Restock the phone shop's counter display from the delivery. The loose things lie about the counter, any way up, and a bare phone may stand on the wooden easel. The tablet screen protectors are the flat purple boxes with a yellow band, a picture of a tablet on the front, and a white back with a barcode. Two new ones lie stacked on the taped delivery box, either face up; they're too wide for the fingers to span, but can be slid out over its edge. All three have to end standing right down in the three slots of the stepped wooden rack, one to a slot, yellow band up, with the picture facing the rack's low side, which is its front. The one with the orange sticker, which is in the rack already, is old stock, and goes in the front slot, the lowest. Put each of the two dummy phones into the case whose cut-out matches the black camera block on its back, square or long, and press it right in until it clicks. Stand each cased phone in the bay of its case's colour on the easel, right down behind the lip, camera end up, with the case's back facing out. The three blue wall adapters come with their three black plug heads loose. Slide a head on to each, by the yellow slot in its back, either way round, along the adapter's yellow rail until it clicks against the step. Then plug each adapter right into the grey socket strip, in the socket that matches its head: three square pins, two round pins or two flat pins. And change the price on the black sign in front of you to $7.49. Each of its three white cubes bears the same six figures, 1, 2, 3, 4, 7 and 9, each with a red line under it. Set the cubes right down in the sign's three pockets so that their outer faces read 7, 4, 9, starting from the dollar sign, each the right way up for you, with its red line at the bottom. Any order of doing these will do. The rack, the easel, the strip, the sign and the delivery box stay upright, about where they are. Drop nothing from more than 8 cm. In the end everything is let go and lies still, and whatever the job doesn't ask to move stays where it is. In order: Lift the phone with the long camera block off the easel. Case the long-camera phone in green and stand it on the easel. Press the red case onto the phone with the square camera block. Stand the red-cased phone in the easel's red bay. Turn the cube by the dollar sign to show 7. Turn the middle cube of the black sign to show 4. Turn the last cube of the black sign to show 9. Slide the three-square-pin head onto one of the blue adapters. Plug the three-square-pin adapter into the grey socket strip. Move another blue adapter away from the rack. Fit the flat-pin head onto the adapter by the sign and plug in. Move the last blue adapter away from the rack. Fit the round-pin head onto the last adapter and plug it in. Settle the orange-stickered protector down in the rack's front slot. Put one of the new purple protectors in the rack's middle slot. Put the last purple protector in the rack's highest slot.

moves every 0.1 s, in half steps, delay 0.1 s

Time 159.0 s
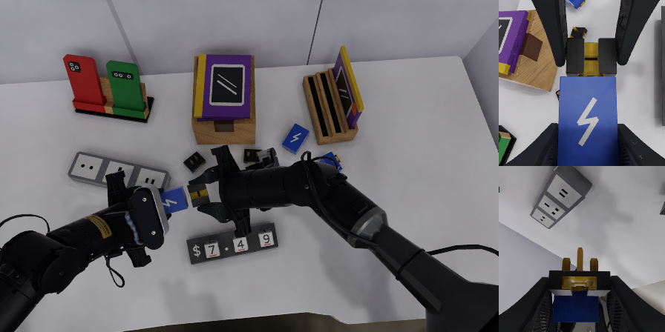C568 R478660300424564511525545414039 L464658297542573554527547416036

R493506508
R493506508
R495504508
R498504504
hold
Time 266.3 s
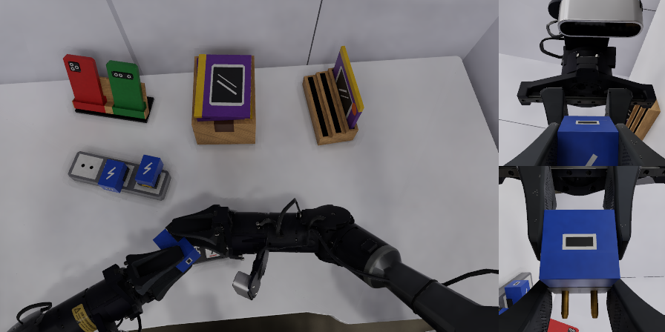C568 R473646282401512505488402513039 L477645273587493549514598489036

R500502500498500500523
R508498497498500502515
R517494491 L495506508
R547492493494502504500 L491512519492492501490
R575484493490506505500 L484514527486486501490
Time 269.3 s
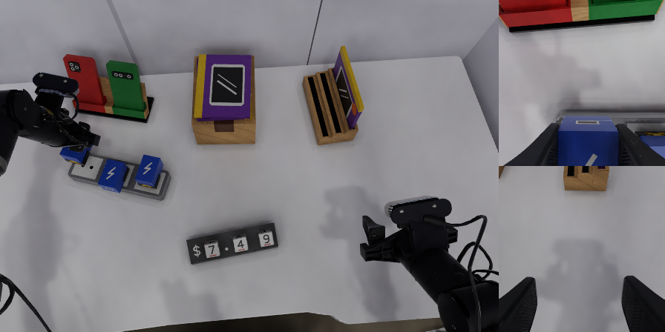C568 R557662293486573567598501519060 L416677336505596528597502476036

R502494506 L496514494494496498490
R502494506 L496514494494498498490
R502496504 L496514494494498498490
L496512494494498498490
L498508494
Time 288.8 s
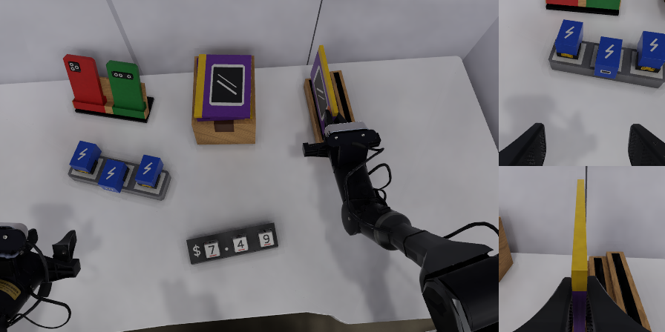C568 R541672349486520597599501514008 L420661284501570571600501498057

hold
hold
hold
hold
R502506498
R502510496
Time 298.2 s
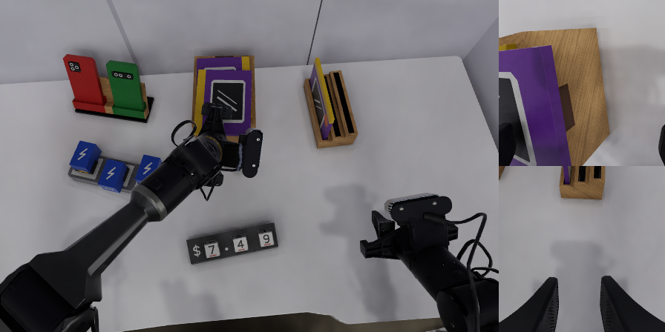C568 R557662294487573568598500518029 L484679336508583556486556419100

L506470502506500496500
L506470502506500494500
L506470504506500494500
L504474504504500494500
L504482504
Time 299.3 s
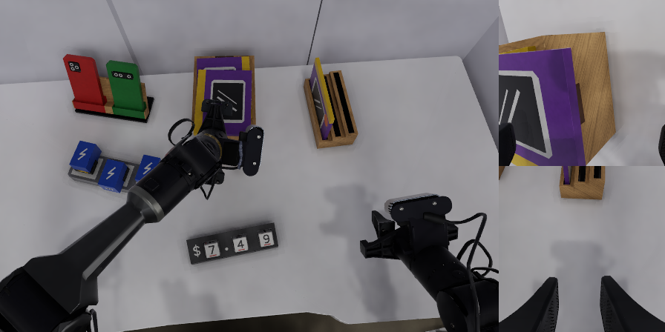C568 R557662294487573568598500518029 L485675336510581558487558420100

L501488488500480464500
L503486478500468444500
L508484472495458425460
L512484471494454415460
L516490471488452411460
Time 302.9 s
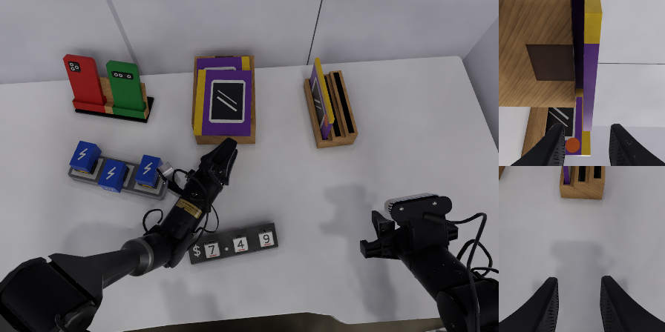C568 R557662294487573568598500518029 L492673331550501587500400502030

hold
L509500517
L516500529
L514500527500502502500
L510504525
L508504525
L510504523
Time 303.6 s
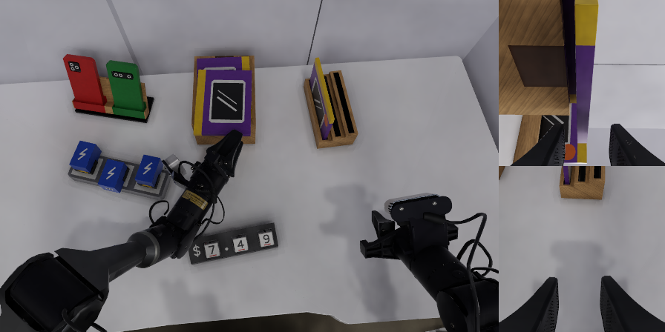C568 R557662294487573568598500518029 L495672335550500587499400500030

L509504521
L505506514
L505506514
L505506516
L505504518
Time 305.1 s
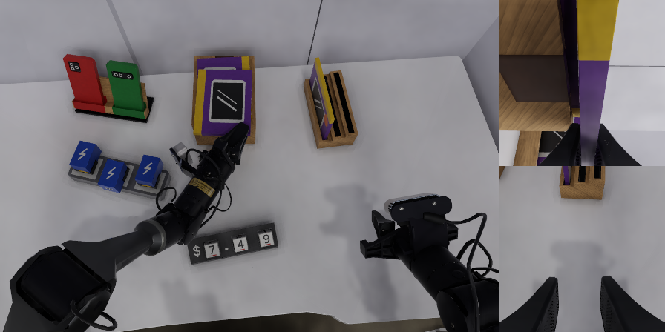C568 R557662294487573568598500518029 L497673340551501586501400501008

L498498500500500500493
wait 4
R494496502500492494500 L498490500
R488494503503486490500 L498480500
R463478510508462474500 L500458498504500502493
R445462516513440461500 L500436496508502507493
R431450519517424449500 L501434490526508524493
R425454519516418441500 L501442486543512541493
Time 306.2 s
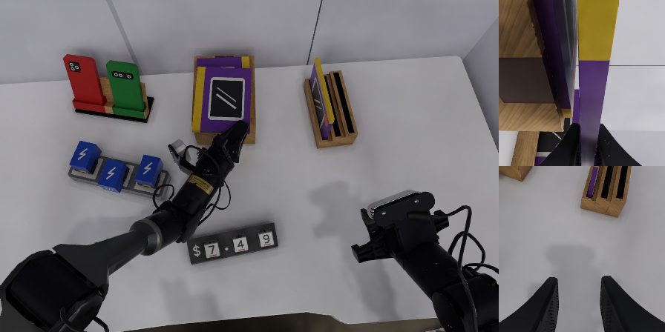C568 R550657295480570568591487539029 L497670340551503586504400501008

R421454517520416437500 L505466478558520560493
R419456515522416437500 L506484474568522569493
R417458516526416438500 L508486470573526571493
R417462518528418436500 L508488468577526571493
R416474520526422436500 L508494466577528571493
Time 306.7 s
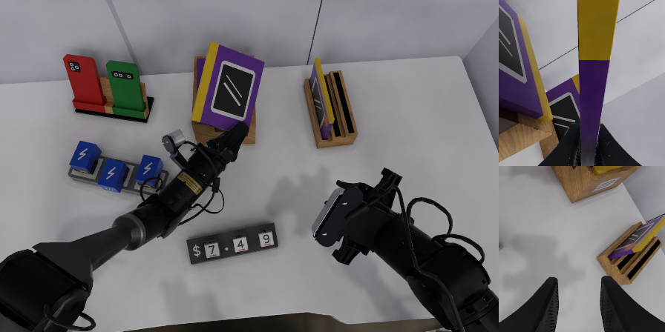C568 R532646299468570564541449575029 L497667337564498577543418462008

R418484521526426438500 L506500464578528569493
R441496518517446451500 L506502464580528568493
R461502513512464465500 L506500464580528566493
R483504509505484480500 L504504464580528564493
R494504506503494488500 L504504464580528564493
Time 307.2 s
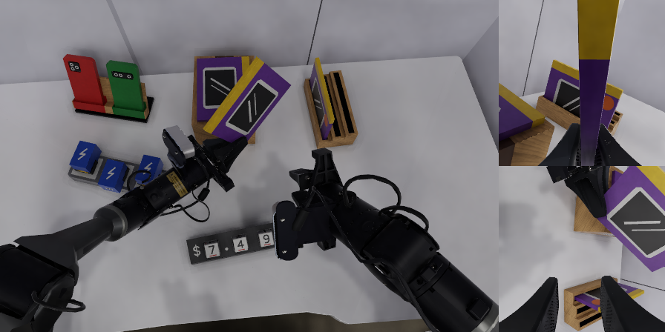C568 R517644302465572560490433574029 L497669331580500559558477422008

R500502504500498494500 L504500466582530560493
R502502504 L502496468584532558493
R502502504 L502492470580530556493
R502502504 L500492472579528551493
R502502504 L501488480558522536493
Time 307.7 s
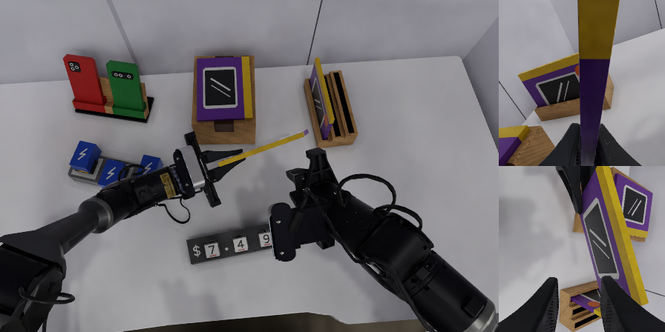C568 R517644302466572560486433573029 L496673325590512541532546417008

L501486488539516523493
L502482494519508509493
L502480498510502501493
L504478500
L504480502
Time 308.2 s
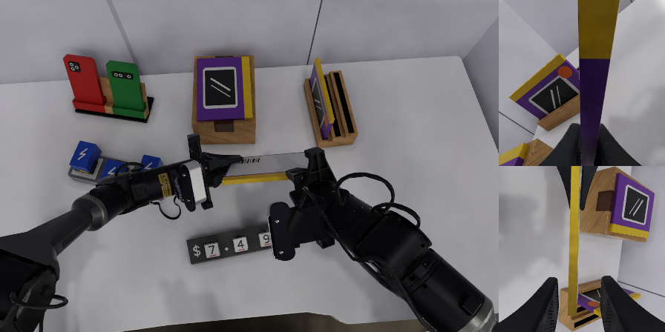C568 R517644302466573560485433573029 L496674323592518535515567427008

L504480502
L504480502
L504480502
L504484500
L504490500
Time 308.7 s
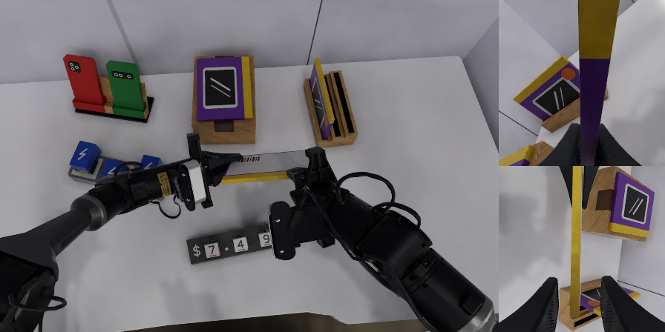C568 R517644302467573560485433573029 L496673323592517536516568428008

L504494498
L504496496
L502498496
hold
hold
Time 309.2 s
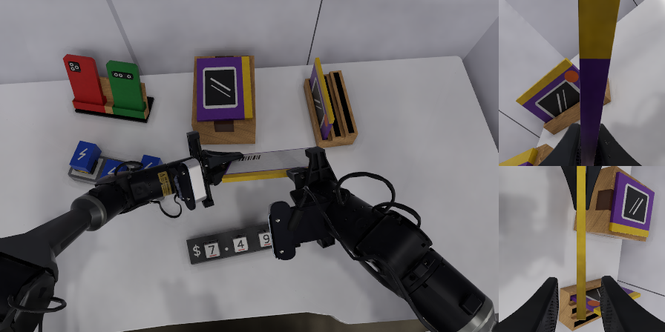C568 R517644302467573560485433573029 L496672323592516536517567428008

hold
hold
R493514512
R489524521502500502500
R489522521
R487524519
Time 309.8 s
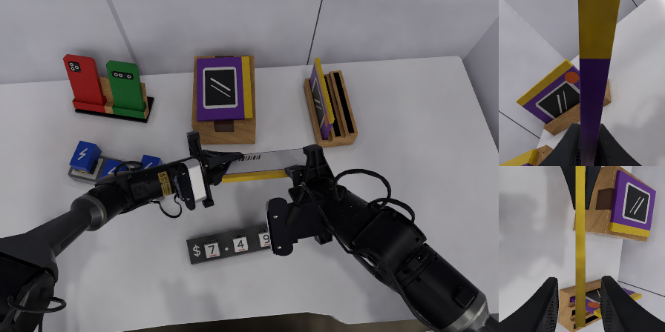C568 R516646304467573560486433573029 L496672323592515536517567428008

R489522517
R489522517502498502500
R491520513
R491516509
R491514509
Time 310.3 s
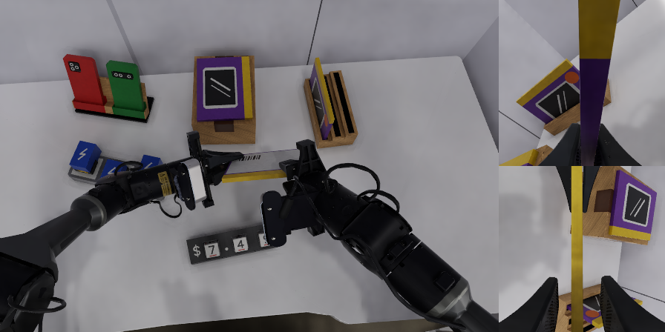C568 R514650308466572561485432572029 L496672323592515536517567428008

R491516509
R493516510
R493514508
R496510504
R496506500
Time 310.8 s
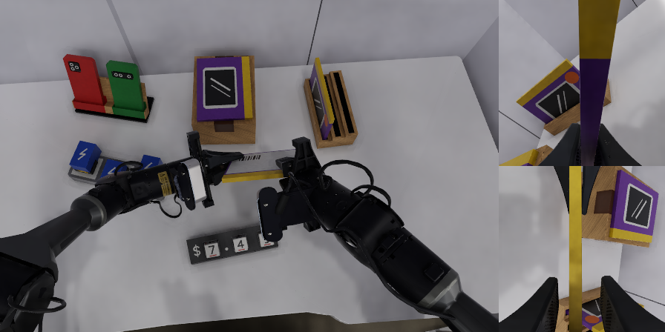C568 R513652310466572561485432572029 L496672323592515536517567428008

R498506500
R498506500
R498504500500500502470
R498502500500500502470
R500500498500500502485
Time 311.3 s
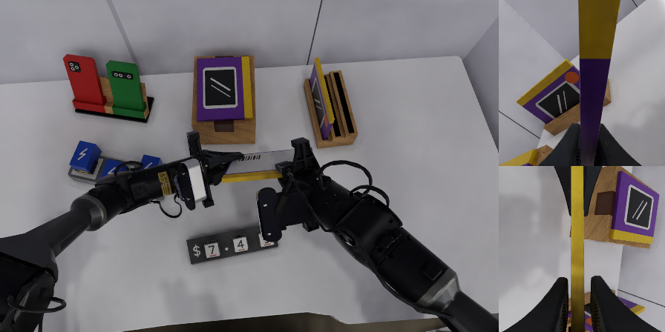C568 R513653310466572560485432572012 L496672323592515536517567428008

R500498500500500502493
R500498500500500502493
R500498500500500502493
hold
hold
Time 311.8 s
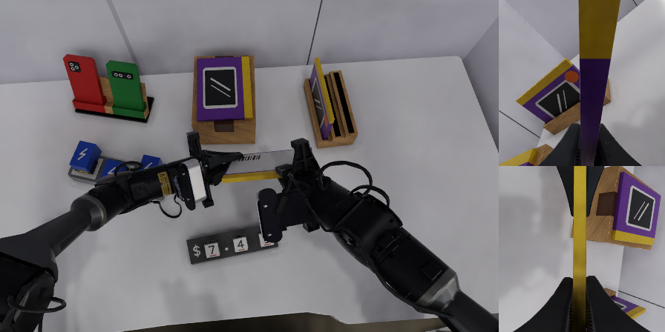C568 R513653310465572560485432572008 L496672323592516536517567428008

hold
hold
L500500500500500500523
L500500500500500500523
L492500497500500500516
R500496502 L484504495
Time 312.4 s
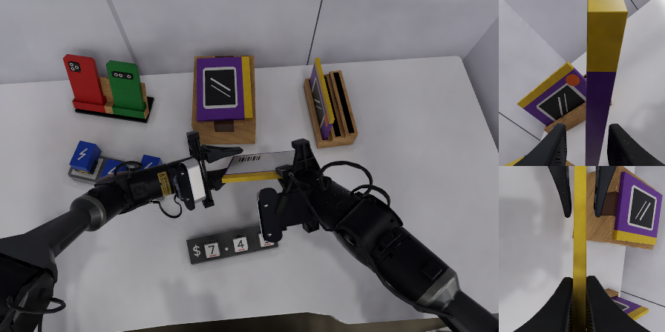C568 R513654310465572560486433573008 L496671322592514536518567428029

R505492510502506502493 L455502487496494504500
R513488517500512504493 L425500479492488505500
R535474548495532514493 L404500473478466507500
R555460576493548522493 L392500471467446508500
R574458595488564529493 L390502469457430507500
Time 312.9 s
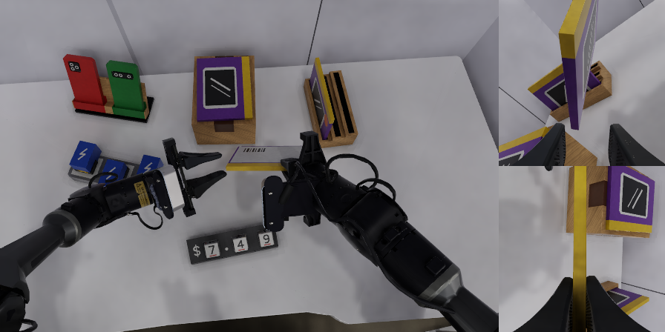C568 R517651314468571563498433575008 L485667317588517544525562425030

R580460598486570535493 L386504468454420505500
R584470598481574539493 L380506466452418501500
R584476598481576543493 L376510460452420497500
R582488596479578547493 L371510455452424493500
R580498594477580549493 L369510451453426491500
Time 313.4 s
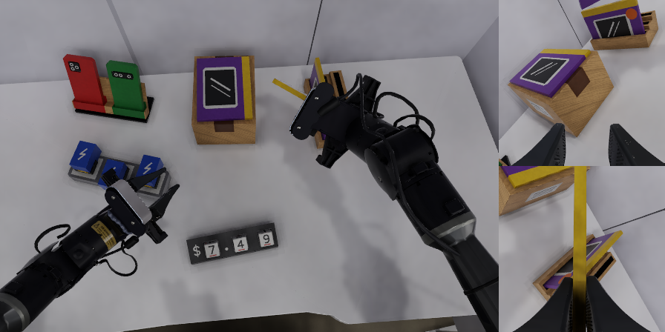C568 R534643336484571569553448567008 L462663309555534576565540435030

R570516591474580552493 L385512456458436491500
R560532590472580554493 L400514461464448494500
R535556579470574554493 L422518463470460496500
R514574567468568552493 L434518461474468496500
R498574536475546536493 L419516448466460492500
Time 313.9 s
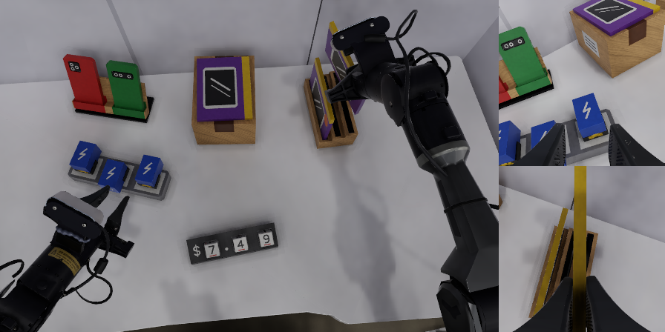C568 R547650356494579562595485528008 L443661301527547584589522460030

R491566511484528523493 L400514435459450487500
R494540498493512510493 L393512427455448485500
R498520496 L399506425457448483500
R498506498 L428504441467464490500
L453506459476478494500
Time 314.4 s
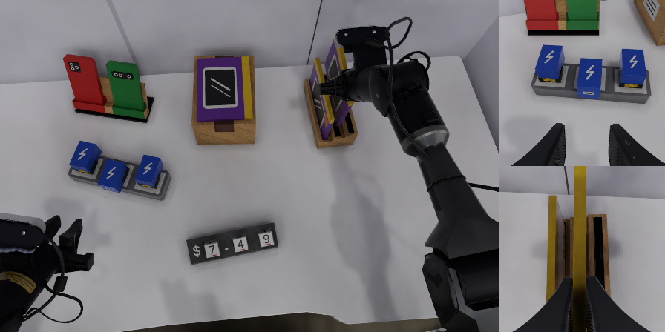C568 R546661358494583555599500511008 L424660288505564576600503491030

R498494498 L475508478486492499500
R498494498 L489506489492498503500
R498494498 L494504494494502506500
R498494498 L496504496494502506500
R498494498 L496504496496502506500
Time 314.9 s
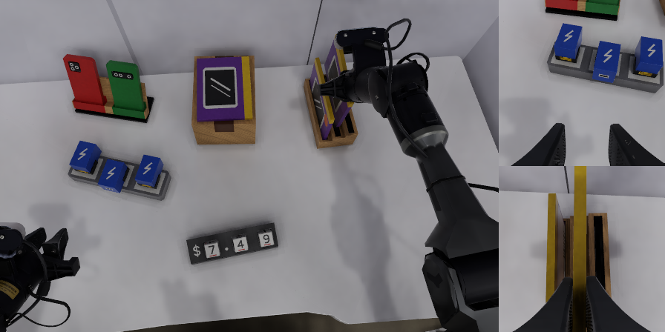C568 R546662358494583555599500511008 L420660285502569573600498498030

R498494498 L496504496496502506500
R498494500 L496504498496502504500
L498504498
hold
hold
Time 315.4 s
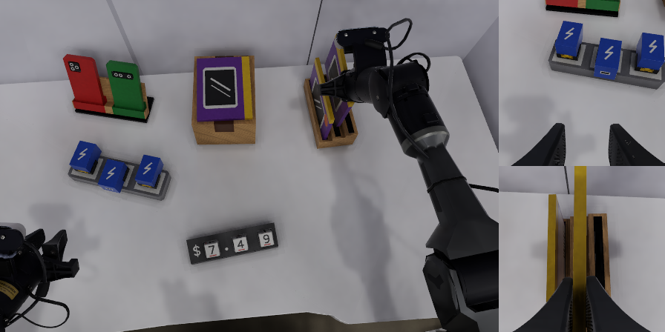C568 R546661358494583555599500511008 L420660284502570572600500498030

hold
R500504498500498498493
R498510494500496498493
R498514494
R501518492
R501518492
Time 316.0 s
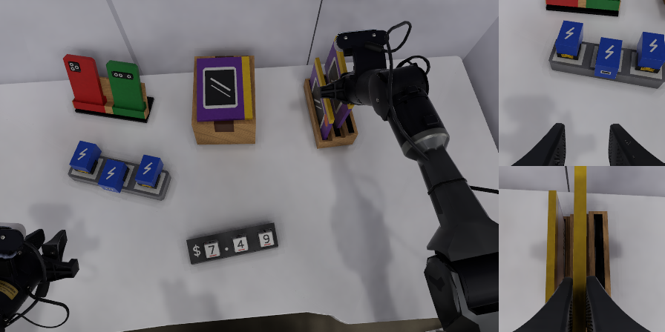C568 R546662357493583555599500512008 L420660284501570572600501497030

R500516494
R500510498
R500504498
R500502500
hold
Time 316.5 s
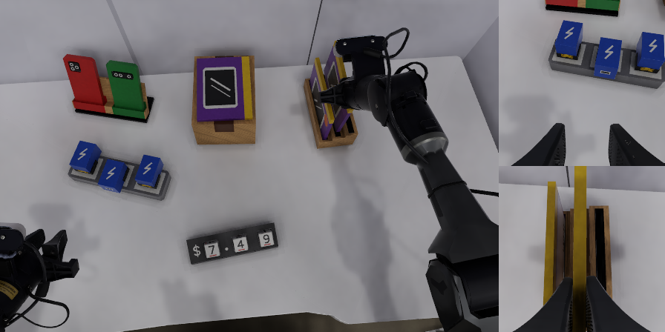C568 R546664356493583555599500512008 L420660284502570572600500497030

hold
hold
hold
R500508496
R500512494
R500514494
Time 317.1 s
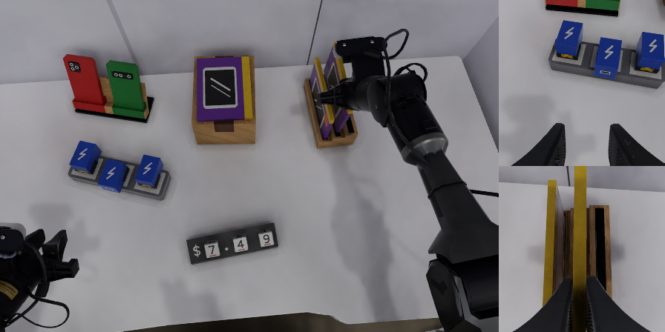C568 R546665356493583555599500513008 L420660284502570572600500497030

R498512494
R498512494
R498512494
R500508496
R500510496
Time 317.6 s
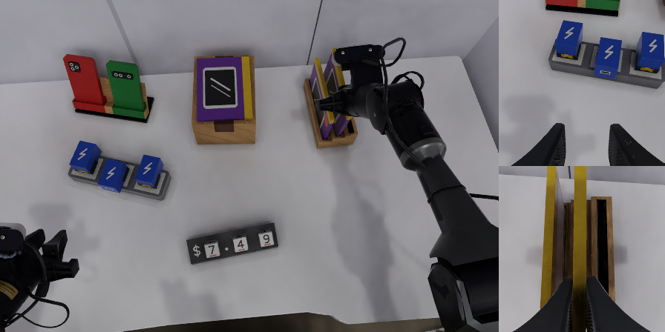C568 R546668355493583555599500513008 L420660284502570572600500497030

R500514494
R500514494
R500516498494500500493
R500520500490500497493
R502522502488500497493
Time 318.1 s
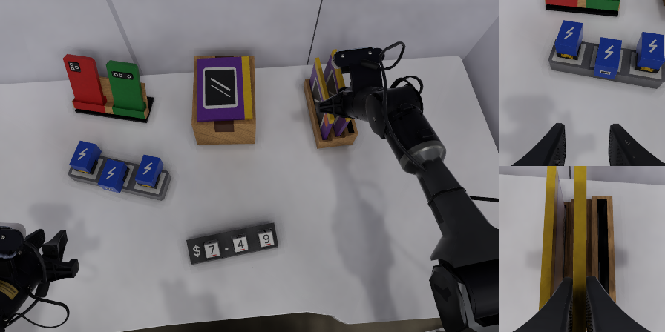C568 R546669354493582556599500514008 L420660284502570572600500497030

R502526506484500497493
R501526508484500497493
R501524508484500499493
R502524506488500499493
R500524504490502499493
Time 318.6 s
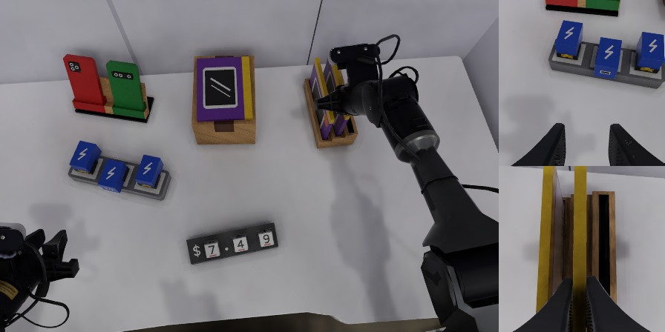C568 R546671356494586551599499514008 L420660284502570572600500497030

R500522502492502499493
R500518500494502500493
R502512500
R502510500
R500510500
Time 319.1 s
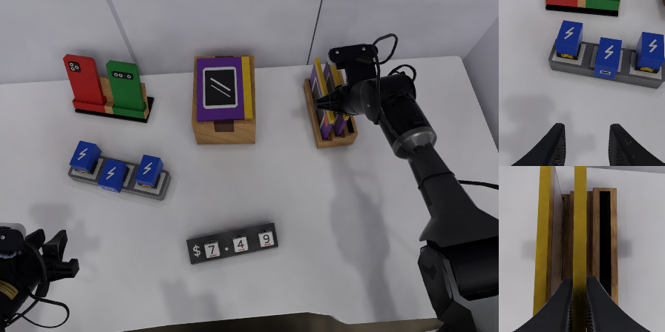C568 R546673357494587549599499514008 L420660284502570572600500497030

R500510500
R500508500
R500506498
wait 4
R500502500498500500514 L507500509498506504500
R502502500498500500513 L515500517498510506500
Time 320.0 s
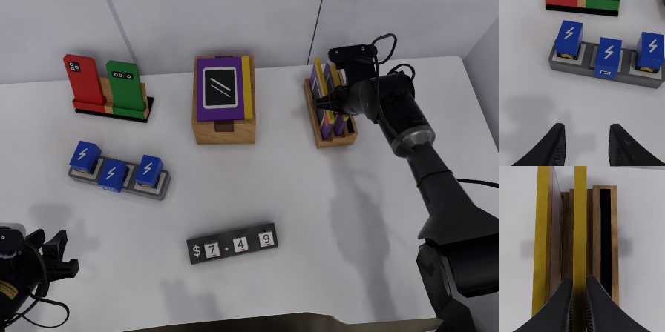C568 R546674357494587548599499514009 L420660284502570572600500497030

R502496494498500500509 L539502545493528518540
R503490488 L562504568490544527540
R504468470 L580506588490556535540
R503446452500498500500 L590506594489562539536
R509438420502496500500 L594508599491564542522
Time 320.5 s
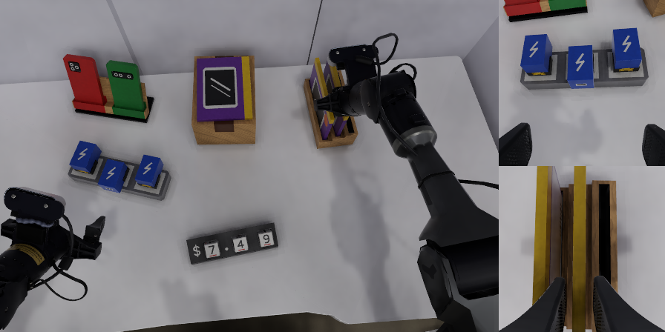C568 R547672354494588547599499513019 L430662295508576564596512473084

R517442397504496500500 L596512599493564544508
R521458373508496501500 L596514595495562544500
R521468363510494501500 L596516593497560544500
R521476361516494503500 L598518593499560544500
R521482361520492503500 L598520593503558544500
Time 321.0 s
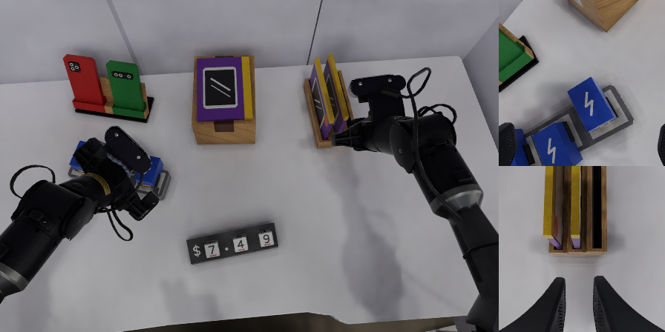C568 R551662330493587549599500514019 L450666316512583555568533435099

R521490363524492504500 L598520591505558544500
R521496365526494504500 L598520591507558545500
R520504381528494504500 L598520589511558545500
R517508393528494504500 L598520587513558545500
R511508429522496503500 L593520578515554541500
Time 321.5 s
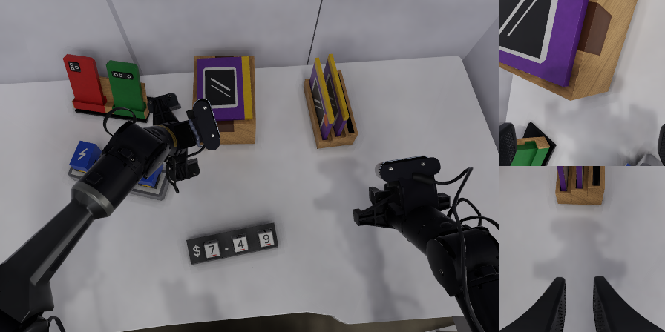C568 R556661301489578561599500517019 L471671337511584553524550417099

R505504458516496501500 L585518572515550539500
R501500484510496501500 L561512548512536529500
R500498496508498501500 L538506529509524519500
R498496500506498500500 L517500511505512510500
L508496505504506506500
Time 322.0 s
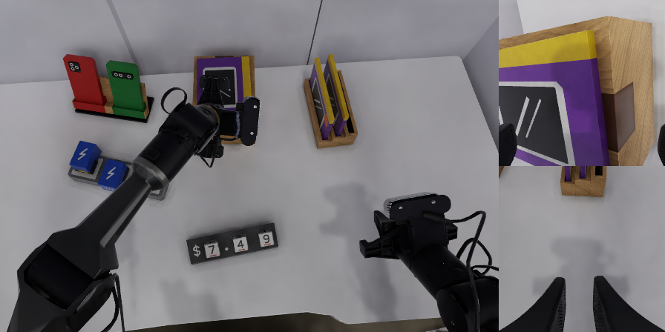C568 R557662294487574566598501518019 L484675349510582557490558419099

L506496500
L504496500
L504496498
L504498498
L504498498
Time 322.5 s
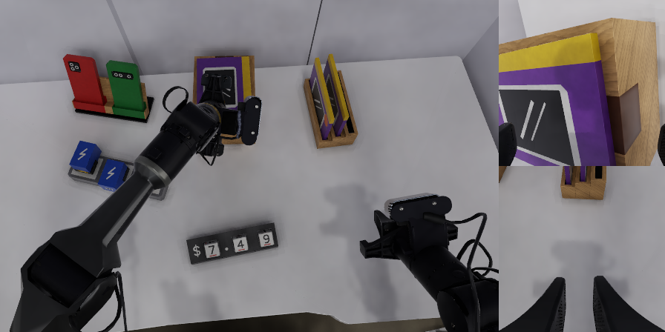C568 R557661294487572568598501519019 L485675349510581557488558420099

hold
hold
hold
hold
L497516510
L495532518500498498500
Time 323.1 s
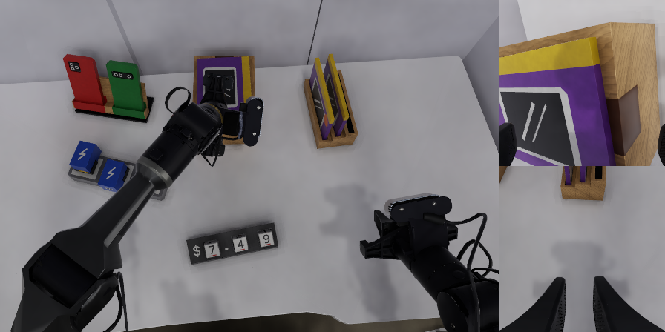C568 R557661294487572568598501519019 L485675349510581557487558420099

L495540516500498498500
L493540514498496500500
L492540505496496500500
L490540501494496500500
L492528499494496500500
